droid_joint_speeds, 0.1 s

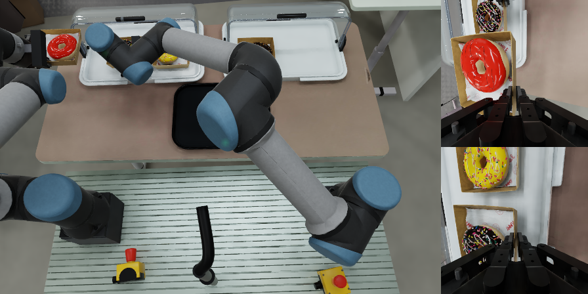R joints -131 -33 53 -127 -109 136, 534 304 69, 42 0 -91, -91 -2 -42, 7. L joints -186 -111 136 -142 -87 84, 419 508 226, 46 0 -89, -89 0 -46, 7. Camera -225 -24 975, 42 1 -91, -2 -100 -2

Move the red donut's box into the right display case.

[-0.02, 0.05, 0.02, -0.08, 0.05, -0.01, 0.92, 0.00, 0.00, 0.00, 0.00, 0.00, 0.00, 0.92]
